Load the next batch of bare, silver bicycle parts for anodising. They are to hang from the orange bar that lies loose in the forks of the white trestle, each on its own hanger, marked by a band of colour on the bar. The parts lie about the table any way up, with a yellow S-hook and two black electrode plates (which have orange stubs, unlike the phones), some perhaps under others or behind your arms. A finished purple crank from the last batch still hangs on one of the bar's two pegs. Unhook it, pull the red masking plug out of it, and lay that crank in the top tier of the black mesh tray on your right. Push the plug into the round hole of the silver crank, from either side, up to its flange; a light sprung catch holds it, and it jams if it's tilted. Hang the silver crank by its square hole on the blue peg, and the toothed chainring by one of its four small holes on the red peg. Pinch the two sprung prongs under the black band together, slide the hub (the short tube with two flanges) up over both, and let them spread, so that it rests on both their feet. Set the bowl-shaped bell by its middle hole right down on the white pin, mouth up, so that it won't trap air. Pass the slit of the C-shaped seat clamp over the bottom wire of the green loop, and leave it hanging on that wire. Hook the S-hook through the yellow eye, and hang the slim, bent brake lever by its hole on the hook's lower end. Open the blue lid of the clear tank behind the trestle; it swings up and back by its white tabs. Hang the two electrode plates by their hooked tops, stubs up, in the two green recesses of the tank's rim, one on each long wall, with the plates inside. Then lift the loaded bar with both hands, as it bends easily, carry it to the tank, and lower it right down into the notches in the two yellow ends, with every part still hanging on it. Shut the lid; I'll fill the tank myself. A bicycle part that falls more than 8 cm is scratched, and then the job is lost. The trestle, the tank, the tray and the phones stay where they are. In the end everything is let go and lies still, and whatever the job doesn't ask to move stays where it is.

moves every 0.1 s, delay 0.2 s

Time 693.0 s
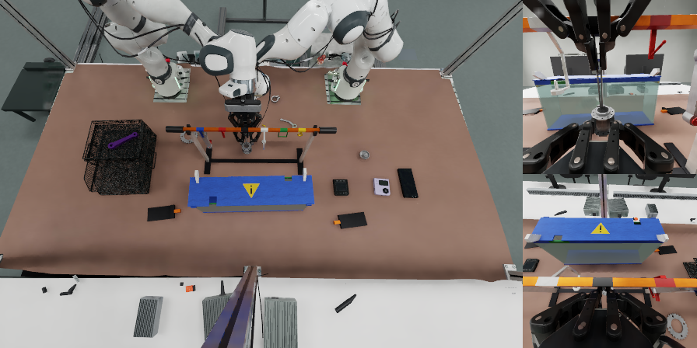C572 R481692352498585447400500503012e383596440 L482718349497516401400504503029e566623431

L498502500
L498501499
L498501499
L498501499
L498501499
L498501499
L498501499
L498501499
L498498499
L498495499
L498495499
R499499499 L498496499
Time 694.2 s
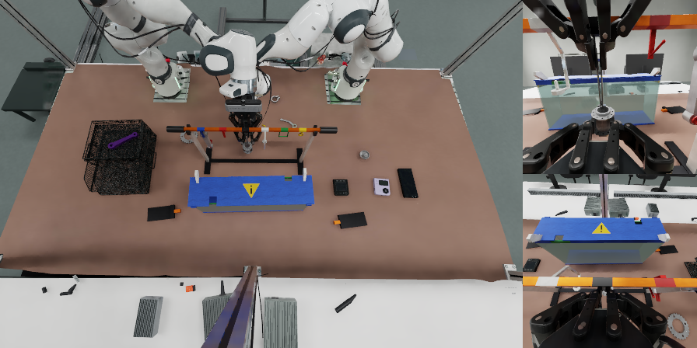C572 R482692352499585447400501503012e383596440 L482718349497516401400505504029e567622432

R499499499 L499496500
R499499499 L499497500
R499499499 L499497500
R499499499 L499497500
R499499499 L499497500
R499499499 L500498500
R499499499
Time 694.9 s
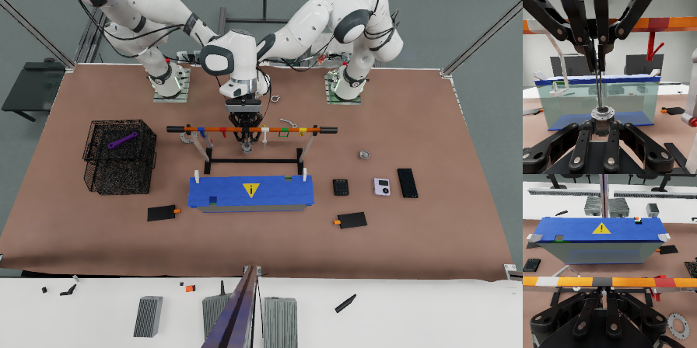C572 R482692352499585447400501503012e383596440 L481717349497515401400504504029e567622432

R499499499
R499499499
R499499499
R499499499
R499499499
R499499499 L501497501
L501495501
L501495501
L501496501
L501497501
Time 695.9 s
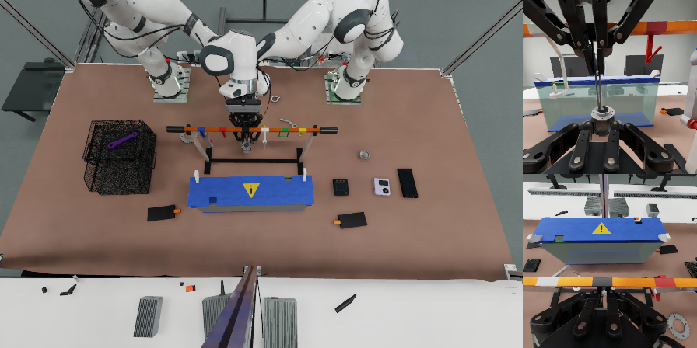C572 R482692352499585447400501503012e383596440 L481716349497515401400504503029e567622432

L501497501
L501497501
L501497501
L501497501
L501498501
L501498501
L501498501
L501498500
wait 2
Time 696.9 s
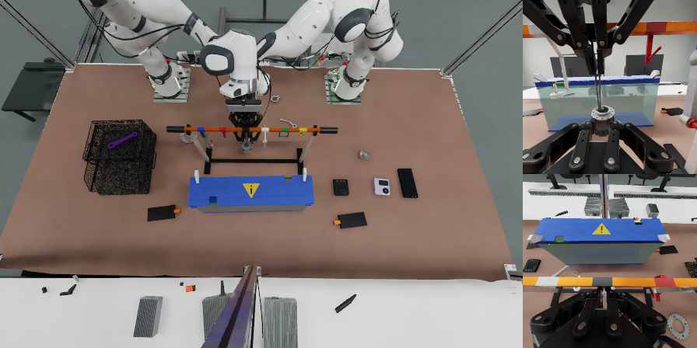C572 R482692352499585447400501503012e383596440 L481716349497516401400504504029e567621432

hold
R498501500
R498501500
R498501500
R498501500
R498501500
R498501500
R498501500
R498501500
R498501500
R498501500
R498501500
R498501500
R498501500
R498501500
R498501500
R498501500
R498501500
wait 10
L500502500
L500505500
L500508500
L500509500
L499509500
R502499501 L496516503
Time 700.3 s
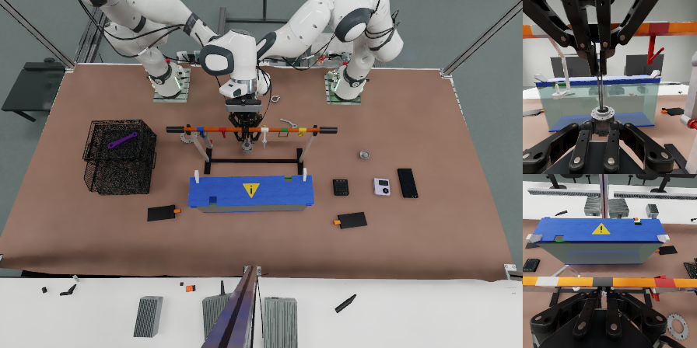C572 R481692352498585447400500503013e383596440 L483714348498514401400504502029e567621432

R502499501 L496519504503501500490
R502499501 L496521504503501500490
R502499501 L496521504503501500490
R502499501 L496520503503501500490
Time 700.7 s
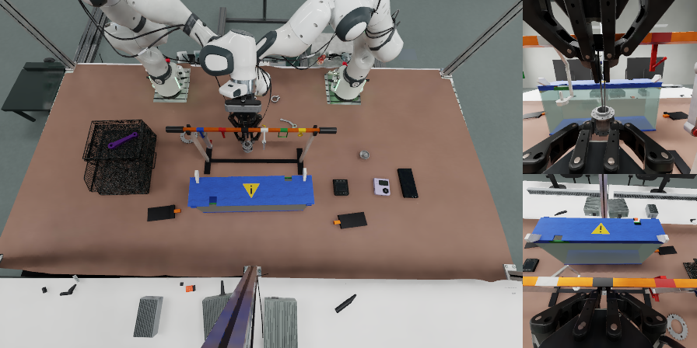C572 R481692351498585447400500503013e383596440 L482713348498513401400504502029e567621432

R502499501 L496517502
R502499501 L496511501
R502499501 L495504500
R502499501 L495499499
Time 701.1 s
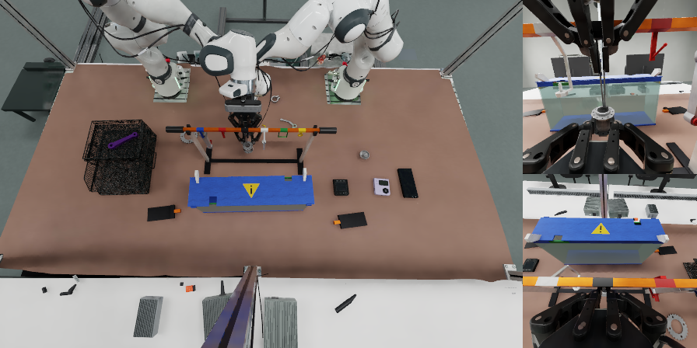C572 R481692351498585447400500503013e383596440 L483718349498516401400506503029e567622432

R502499501 L496497498
R502499501 L497498499
R502499501
R502499501
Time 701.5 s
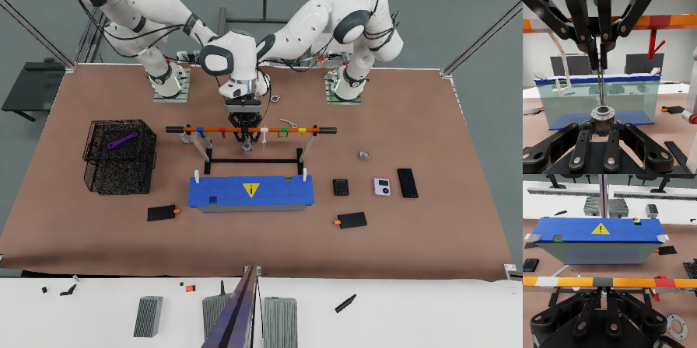C572 R481692351498585447400500503013e383596440 L481718349497516401400504503029e566622431

R502499501
R502499501
R502499501
R502499501
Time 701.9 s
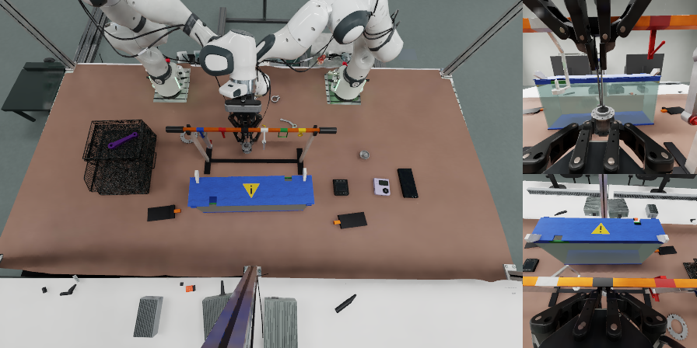C572 R481692351498585447400500503013e383596440 L481718349497516401400504503029e566623431

R502499501
R502499501
R501499501 L502497499
R500500500 L502494499
L502494499
L502495499
L503495499
L503496499
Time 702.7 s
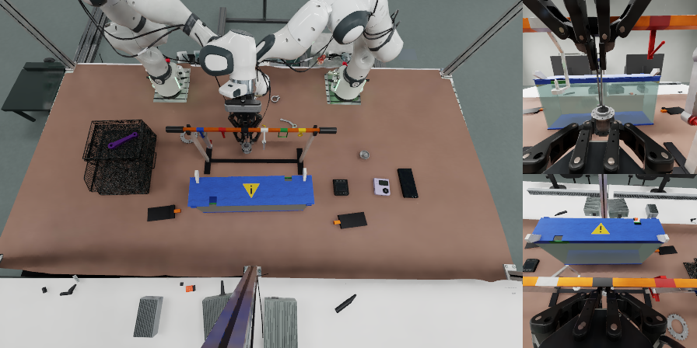C572 R481692351499585447400500503013e383596440 L481718349497516401400504503029e566623431

L503496499
L503496499
L503496499
L503496499
L503496500
L503496500
L503496500
L503498501
L503499501
L503501502
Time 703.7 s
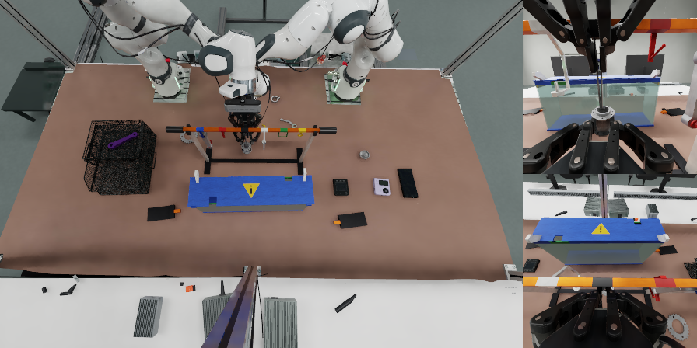C572 R481692351499585447400500503013e383596440 L481717348498515401400503503029e566622431

L503501502
L502501501
hold
hold
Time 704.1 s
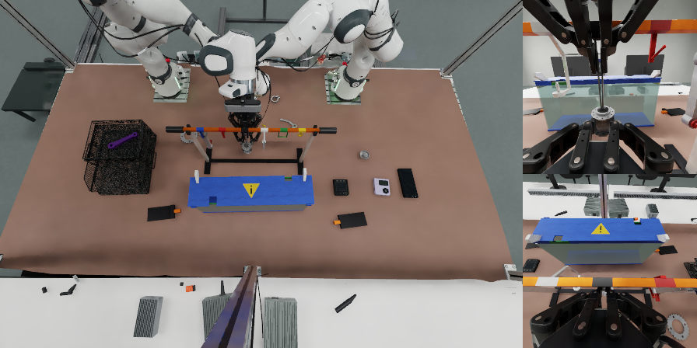C572 R481692352499585447400500503012e383596440 L482717349497515401400504503029e567622432

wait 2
L500498500
L500495500
L500495500
L500497500
hold
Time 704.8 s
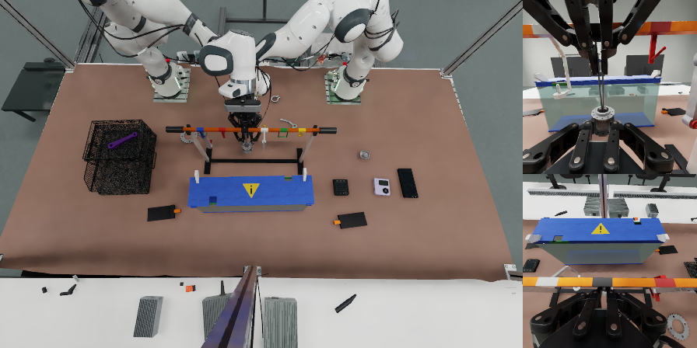C572 R481692352499585447400500503012e383596440 L482716348497515401400504503029e567621432

hold
L501502501
L500502501
hold
L500498501
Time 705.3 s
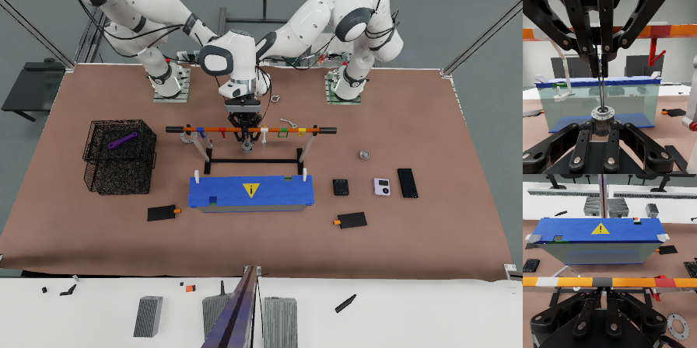C572 R481692352499585447400501503012e383596440 L482715348498515401400504503029e567621432

L500494501
L500494500
L500496501
L500498501
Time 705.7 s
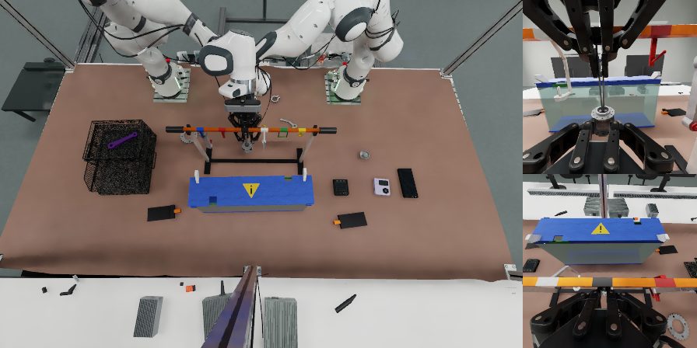C572 R481692352499585447400501503012e383596440 L482715348498516401400504503029e568620432

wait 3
L500492500
L499484500
L500477501
L500472501
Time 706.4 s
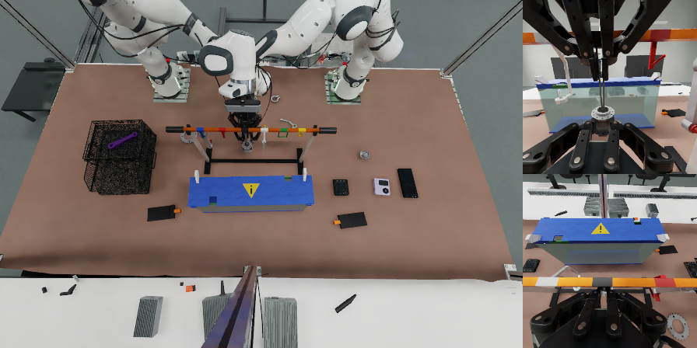C572 R481692352499585447400501503012e383596440 L482713348498516401400504503029e569619432

L501471501
L501472501
L501481501
L501490501
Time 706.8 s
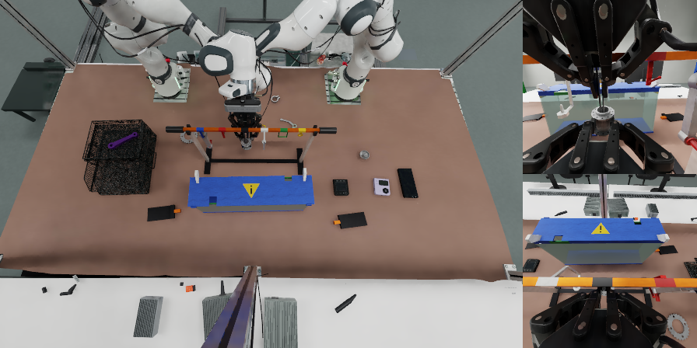C572 R481692352499585447400500503012e383596440 L481705348498516401400504503029e571616434

L501498501
L501502501
L500502500
hold
